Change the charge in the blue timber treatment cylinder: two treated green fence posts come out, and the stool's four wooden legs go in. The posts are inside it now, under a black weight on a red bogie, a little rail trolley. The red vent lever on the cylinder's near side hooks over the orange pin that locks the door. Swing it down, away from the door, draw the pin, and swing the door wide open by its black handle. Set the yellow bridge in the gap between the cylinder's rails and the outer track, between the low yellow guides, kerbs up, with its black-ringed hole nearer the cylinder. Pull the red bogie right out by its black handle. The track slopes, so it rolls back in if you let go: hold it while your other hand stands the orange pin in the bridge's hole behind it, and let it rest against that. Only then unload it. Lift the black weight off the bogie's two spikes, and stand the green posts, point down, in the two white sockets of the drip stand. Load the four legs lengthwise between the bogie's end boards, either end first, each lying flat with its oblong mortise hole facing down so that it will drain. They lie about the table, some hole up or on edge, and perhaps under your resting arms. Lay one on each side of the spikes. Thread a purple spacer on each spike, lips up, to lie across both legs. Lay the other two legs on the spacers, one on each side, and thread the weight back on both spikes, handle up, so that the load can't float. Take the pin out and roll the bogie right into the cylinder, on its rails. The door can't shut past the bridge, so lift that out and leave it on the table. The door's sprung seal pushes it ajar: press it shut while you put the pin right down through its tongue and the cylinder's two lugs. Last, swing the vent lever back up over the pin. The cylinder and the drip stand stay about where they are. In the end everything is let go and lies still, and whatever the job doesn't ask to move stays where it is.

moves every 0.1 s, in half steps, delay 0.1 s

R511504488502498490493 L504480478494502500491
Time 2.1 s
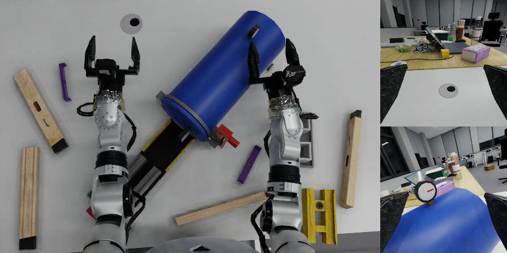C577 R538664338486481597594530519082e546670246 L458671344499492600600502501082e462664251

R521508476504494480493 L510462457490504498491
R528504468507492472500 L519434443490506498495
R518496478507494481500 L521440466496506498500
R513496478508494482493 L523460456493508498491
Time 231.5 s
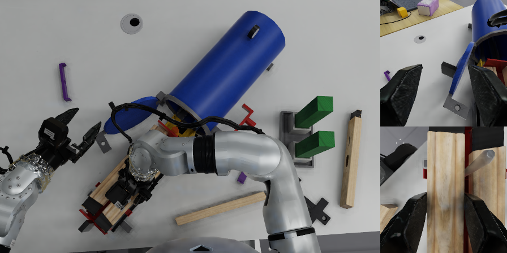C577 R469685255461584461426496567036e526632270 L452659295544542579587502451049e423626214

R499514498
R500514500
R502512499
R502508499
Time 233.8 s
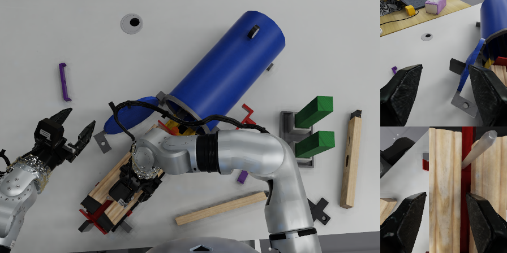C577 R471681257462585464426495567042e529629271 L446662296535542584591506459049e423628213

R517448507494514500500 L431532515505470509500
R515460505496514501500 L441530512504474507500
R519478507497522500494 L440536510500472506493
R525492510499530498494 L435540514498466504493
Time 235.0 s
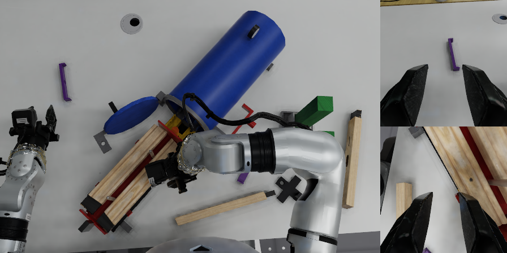C577 R491682265456589489476501597027e549629270 L419683308484553583599505516036e426645224

R568522507500540494495 L515572517460480488500
R542512503500526497500 L514552507471488491500
R544512501500526497500e540522478 L518550505469492492500
R554518501500530497500 L525548513466496492500
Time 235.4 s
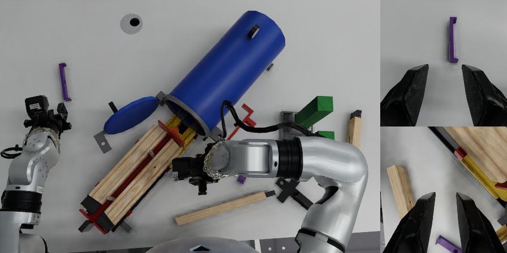C577 R500687266458591498497500600022e559633266 L421693310480568570597503525036e429649234

R549514502500528497500 L529540515471498494500
R547512499502526499500 L509528498480498499500
R556516494500530497500 L500510494491500502500
R550516493499526498500 L501496502
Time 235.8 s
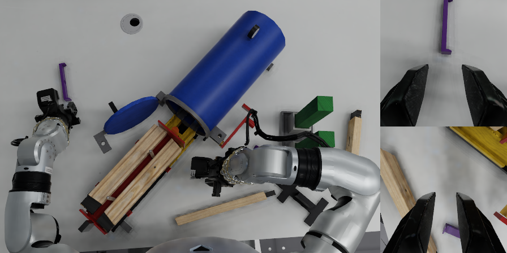C577 R512691266462592507517500599022e567636261 L424699311481578560596502527036e432649241

R546512492500526500500 L505492506
R547514490502526499500 L504492507
R552514489502526499500 L504492507
R525504492500516503500 L504492507
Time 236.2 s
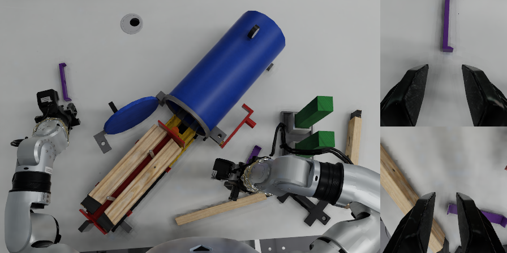C577 R521695265467593513533499594022e574636253 L424699311481578560596503527036e432649241

R520502496501514502500 L505490509
R520502496500512500500 L507490508
R525506492499514498500 L504494505
R519504491498512501500 L503494503
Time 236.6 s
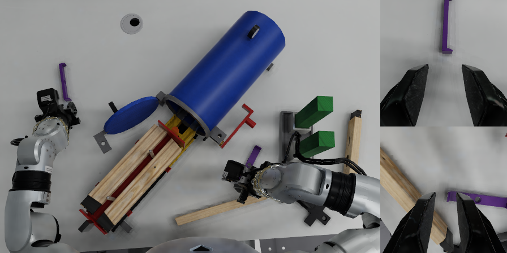C577 R526696264469594517541497591022e577635249 L424699312481578560596503526036e432649241

R515502492498510501500 L503496503
R513500494500508503500 L504496505
R512502495500508503500 L503496503
R514502495500508500500 L503496503
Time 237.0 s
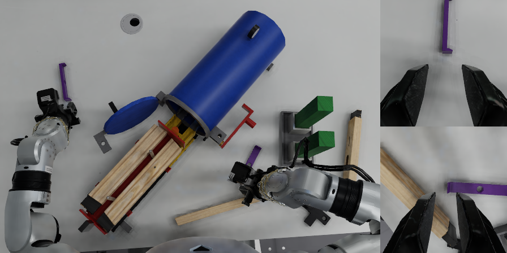C577 R529697263470594518546498589022e579634246 L424699312481578560596503526036e432649241

R512502495500506500500 L504494505
R507500496 L503494503
L503494503
L504494505
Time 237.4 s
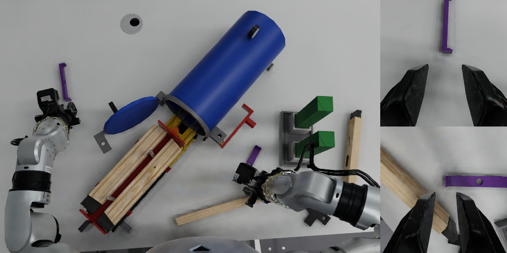C577 R530697263471594519548497588022e580633244 L424699312481578560596503526036e432649241

L504494505
L503494503
L504494505
L504494505
L504494505
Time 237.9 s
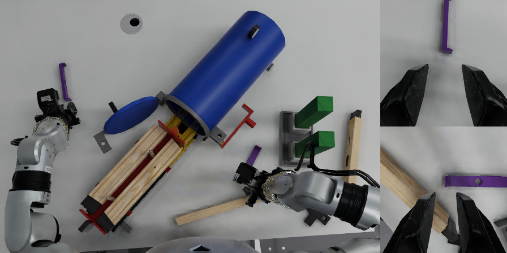C577 R530697263471594519548497588022e580633244 L424699312481578560596503526036e432649241

L504494505
L504494505
L503496503
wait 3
R497514503
R493524504
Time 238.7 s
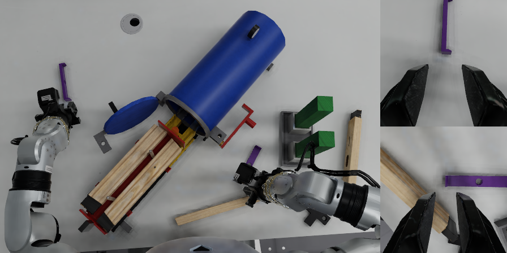C577 R530697262470594519548498588022e580634244 L424698312481577560597503526036e432649241

R494530508
R498524507
R500520506
R495518504
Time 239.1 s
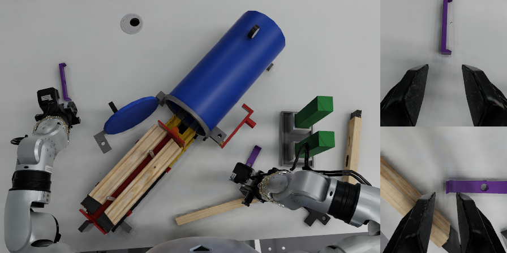C577 R529701263470594518548498588022e579637245 L424698312481577561597503526036e432649241

R495518504
R495518504
R498518504
R497512503
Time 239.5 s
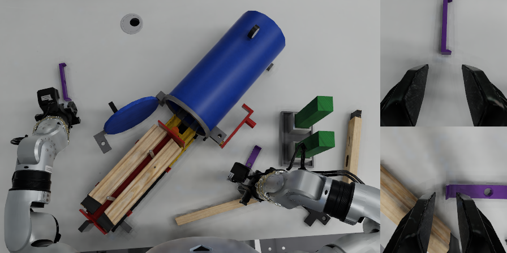C577 R528704264470594518548498587022e578639246 L424698312481577561597503526036e432649241

R500506503
hold
hold
hold
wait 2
